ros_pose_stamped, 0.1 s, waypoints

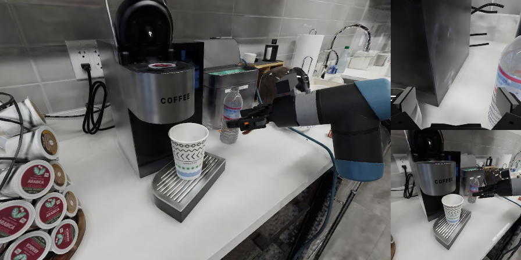R 661 267 135, 86 34 -39, 36 -93 -2, 85. Camera 333 630 357, 72 -50 -48, -56 -83 1
pose: {position: {x: 0.6611, y: 0.2672, z: 0.1353}, orientation: {x: -0.819, y: -0.147, z: -0.544, w: 0.107}}
gripper: {position: 0.0849}

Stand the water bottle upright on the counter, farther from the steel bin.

pose: {position: {x: 0.6811, y: 0.1873, z: 0.1364}, orientation: {x: -0.854, y: -0.076, z: -0.513, w: 0.046}}
gripper: {position: 0.0850}
